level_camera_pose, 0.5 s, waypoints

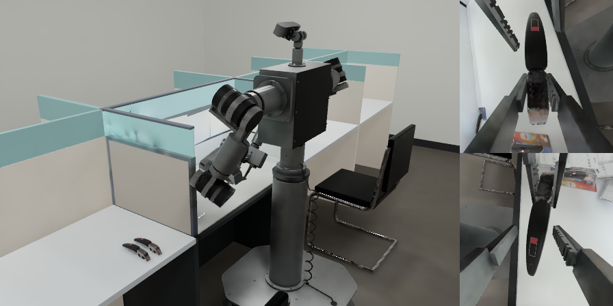R 49 770 1789, -45 83 -33, -80 -21 56, 44. L 7 779 1755, 9 81 58, 56 44 -70, 21. Camera 906, 0 34 94, 100 0 0
R512692697455583467420479556044 L502695689509581558556544430021

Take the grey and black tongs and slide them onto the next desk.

R516685700455583467420479557044 L502695689509581558556544430012
